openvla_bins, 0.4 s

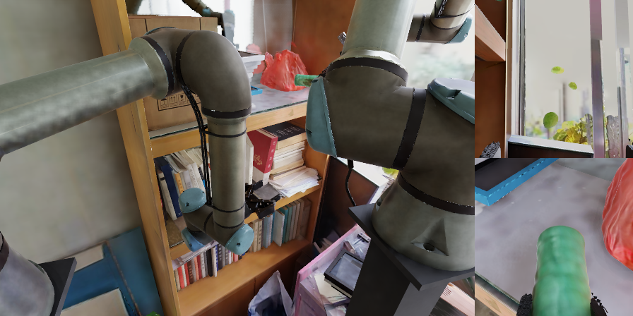R 298 -292 1004, -72 43 55, 35 -46 82, 41. L 114 107 901, 82 -42 39, 56 41 -72, 87. Camera 967, 0 -87 -49

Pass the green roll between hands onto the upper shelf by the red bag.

124 130 133 128 128 127 0 128 128 128 128 128 128 255
